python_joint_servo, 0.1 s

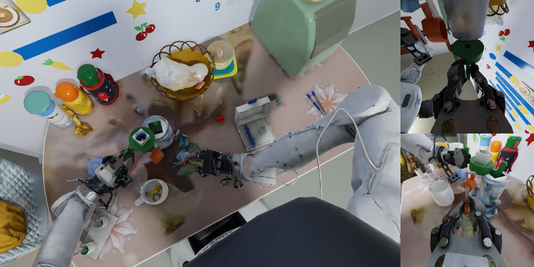R joints -19 -36 -38 -113 -26 25 -36, 334 -47 119, 63 76 -16, 77 -64 0, 10. L joints 34 -51 -1 -59 -125 35 -59, 453 98 151, 25 -97 7, 97 25 0, 8. Camera 213 -20 914, 22 -14 -97, -54 -84 0
right.servo_j([-0.332, -0.628, -0.658, -1.966, -0.449, 0.444, -0.636])
right.gripper.move(0.010)
left.servo_j([0.602, -0.887, -0.013, -1.031, -2.187, 0.612, -1.022])
left.gripper.move(0.008)

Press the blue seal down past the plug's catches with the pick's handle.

right.servo_j([-0.416, -0.647, -0.664, -1.957, -0.442, 0.529, -0.681])
right.gripper.move(0.000)
left.gripper.move(0.000)
